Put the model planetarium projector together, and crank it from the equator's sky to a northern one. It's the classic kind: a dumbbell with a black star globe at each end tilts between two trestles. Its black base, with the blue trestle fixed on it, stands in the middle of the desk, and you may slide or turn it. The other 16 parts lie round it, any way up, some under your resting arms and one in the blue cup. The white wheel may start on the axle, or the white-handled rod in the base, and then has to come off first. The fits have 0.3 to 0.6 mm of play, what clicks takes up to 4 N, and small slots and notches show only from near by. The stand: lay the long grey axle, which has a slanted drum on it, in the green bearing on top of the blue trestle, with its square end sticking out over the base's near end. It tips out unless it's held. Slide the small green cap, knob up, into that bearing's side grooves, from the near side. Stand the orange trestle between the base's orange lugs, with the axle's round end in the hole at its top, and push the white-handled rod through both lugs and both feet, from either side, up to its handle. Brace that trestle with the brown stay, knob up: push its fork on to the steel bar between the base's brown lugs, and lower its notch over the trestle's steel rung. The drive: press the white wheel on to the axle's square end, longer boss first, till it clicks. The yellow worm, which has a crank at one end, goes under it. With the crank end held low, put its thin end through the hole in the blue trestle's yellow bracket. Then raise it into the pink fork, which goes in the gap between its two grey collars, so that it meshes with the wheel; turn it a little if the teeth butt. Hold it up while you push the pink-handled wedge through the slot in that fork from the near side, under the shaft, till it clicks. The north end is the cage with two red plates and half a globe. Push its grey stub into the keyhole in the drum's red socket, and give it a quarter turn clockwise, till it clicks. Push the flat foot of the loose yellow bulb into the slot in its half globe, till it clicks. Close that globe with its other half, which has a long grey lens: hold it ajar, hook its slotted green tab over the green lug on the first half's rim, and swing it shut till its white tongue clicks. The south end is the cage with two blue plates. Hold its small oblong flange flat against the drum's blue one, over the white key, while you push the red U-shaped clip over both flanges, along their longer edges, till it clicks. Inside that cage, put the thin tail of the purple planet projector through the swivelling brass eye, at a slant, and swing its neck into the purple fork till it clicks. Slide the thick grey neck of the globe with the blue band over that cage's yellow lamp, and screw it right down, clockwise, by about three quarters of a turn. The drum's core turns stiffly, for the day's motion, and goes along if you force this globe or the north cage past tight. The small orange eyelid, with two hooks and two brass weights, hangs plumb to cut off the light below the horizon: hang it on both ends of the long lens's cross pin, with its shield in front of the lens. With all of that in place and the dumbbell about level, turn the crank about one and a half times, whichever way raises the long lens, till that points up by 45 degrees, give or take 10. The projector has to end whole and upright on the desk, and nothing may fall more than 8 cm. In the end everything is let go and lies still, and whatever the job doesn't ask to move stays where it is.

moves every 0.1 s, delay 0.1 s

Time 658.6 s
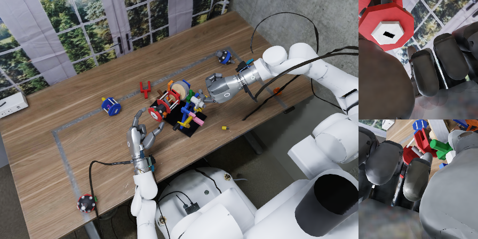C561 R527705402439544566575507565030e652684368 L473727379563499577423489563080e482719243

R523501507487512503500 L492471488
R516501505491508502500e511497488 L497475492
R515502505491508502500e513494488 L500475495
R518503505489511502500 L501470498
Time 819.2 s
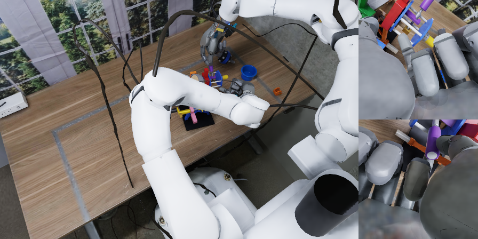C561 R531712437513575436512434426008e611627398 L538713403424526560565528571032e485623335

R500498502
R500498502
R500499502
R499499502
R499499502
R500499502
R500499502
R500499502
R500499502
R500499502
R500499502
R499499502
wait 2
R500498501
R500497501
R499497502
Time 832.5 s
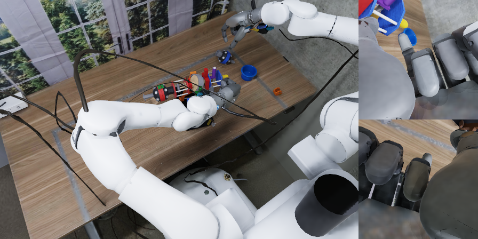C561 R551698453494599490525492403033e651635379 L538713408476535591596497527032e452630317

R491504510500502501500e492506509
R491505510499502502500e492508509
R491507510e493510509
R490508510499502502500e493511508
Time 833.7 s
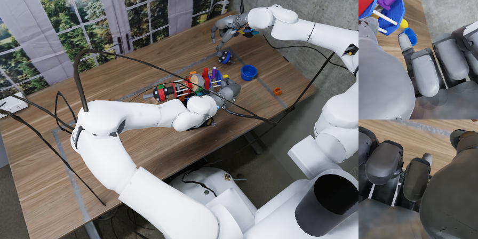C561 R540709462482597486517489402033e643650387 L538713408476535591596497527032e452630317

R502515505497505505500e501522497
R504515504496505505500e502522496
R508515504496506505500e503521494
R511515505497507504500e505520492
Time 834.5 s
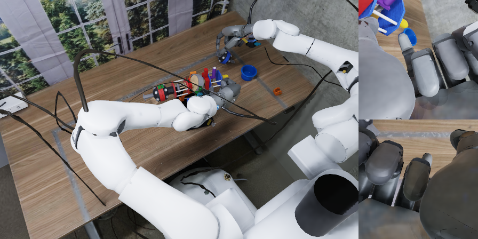C561 R547722465466592481503481402033e646666382 L538713408476535591596497527032e452630317

R527512506497509503500e510514486
R529512505497509502500e510511486
R530510505497508502500e511509485
R531510505498508502500e511508485
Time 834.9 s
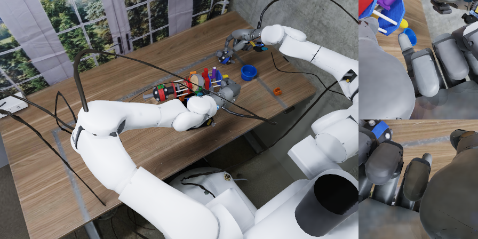C561 R559727467460590482491476403033e651672375 L538713408476535591596497527032e452630317

R532508505498508502500e512506485
R532507504498508501500e511505485
R532506504499508501500e511503486
R531505503499507501500e510502487
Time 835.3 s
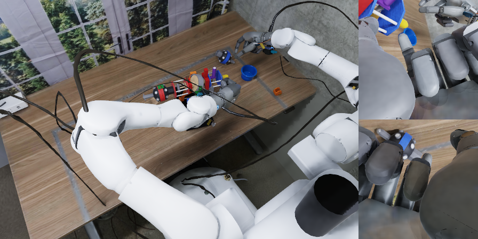C561 R571731468456588484481474405033e655674370 L538713408476535591596497527032e452630317

R529504503499506500500e509501488
R526503503499506500500e508500490
R523502502499505500500e507499491
R520501502499504500500e506499493
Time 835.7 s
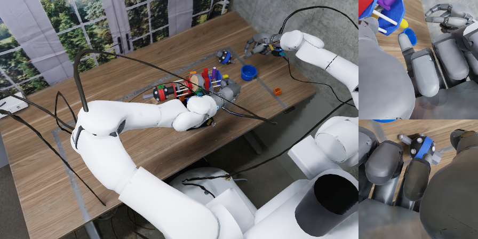C561 R580732469455588486475472407033e658674366 L538713408476535591596497527032e452630317

R516500501500503500500e505500494
R511500501500502500500e503500496
R506500501e502500498
R503499501e501499500
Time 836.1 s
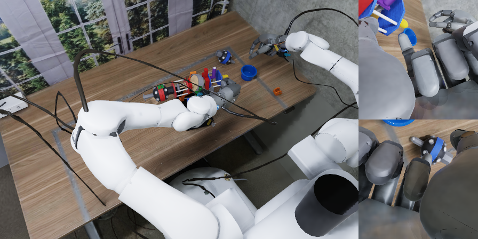C561 R586733469454588487471472409033e660674363 L538713408476535591596497527032e452630317

hold
hold
hold
hold
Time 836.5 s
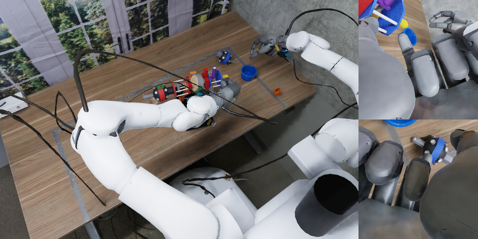C561 R587733469454588487471472409033e660674363 L538713408476535591596497527032e452630317

hold
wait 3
R497507507502499499500
R494514515505498498500
R493523519506497498500
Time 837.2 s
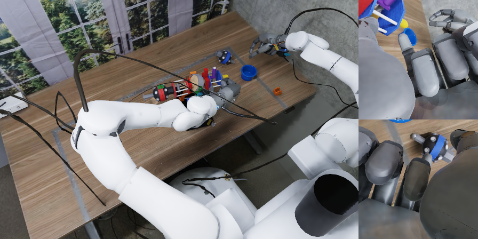C561 R586734471455589489472474408033e659675364 L538713408476535591596497527032e452630317

R493529521507497498500e484525508
R494527518505497498500e484528505
R492528516504497498500
R492526520506497498500
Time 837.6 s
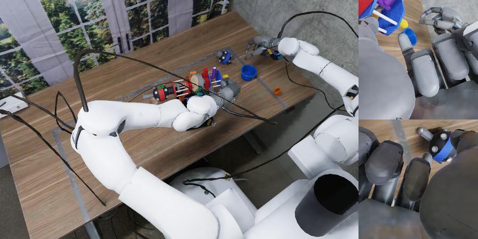C561 R584744479458591495475484404033e653682367 L538713408476535591596497527032e452630317

R493527516505498499500
R494529514504498499500
R494530517505497498500
R494528514504497498500
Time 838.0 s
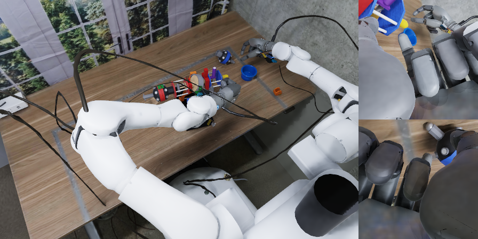C561 R581756487460592502479493402033e646689371 L538713408476535591596497527032e452630317

R493527513504498499500
R493525513504499499500
R493521509502499499500
R492515507502499499500
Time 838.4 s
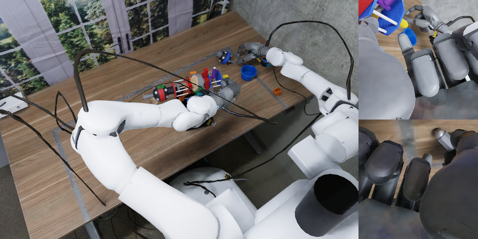C561 R579765492461592505481498402033e638694374 L538713408476535591596497527032e452630317

R491511507
R492509503
R492506502
R491504502
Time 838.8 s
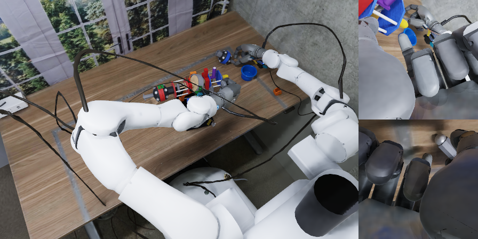C561 R577769494462592507482499402033e633696376 L538713408476535591596497527032e452630317

R490504501
R491504501
R492504501
R491503501
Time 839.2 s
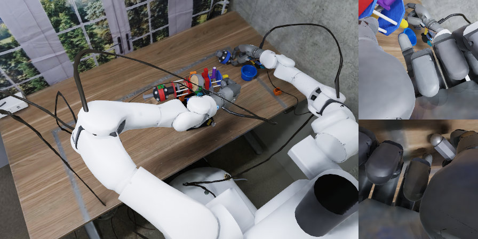C561 R574770495462592507481500402033e631696377 L538713408476535591596497527032e452630317

R492502501
R494501500500499500465
R497501500500499500465
R498501500500499500488
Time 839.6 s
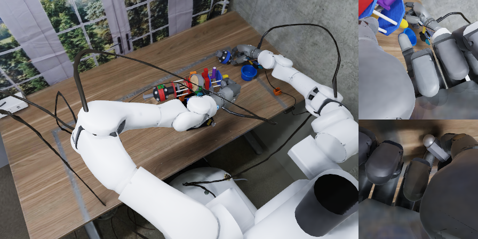C561 R572771495462592507482500402014e629697377 L538713408476535591596497527032e452630317

R498501499500500500488
R498501499500500500488
R498501499
R498501499
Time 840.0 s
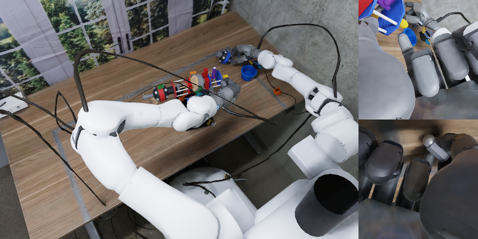C561 R572771495462592507482500402014e629697377 L538713408476535591596497527032e452630317

R498501499
R498501499
R498501499
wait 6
R500494500
R500487500
R502475499502500499490
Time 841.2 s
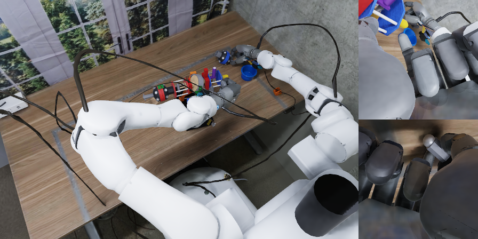C561 R571770494462592506483499402014e630696377 L538713408476535591596497527032e452630317

R503465498504500499490
R504465487510499498490
R506469477516499497490
R506477468517499496490
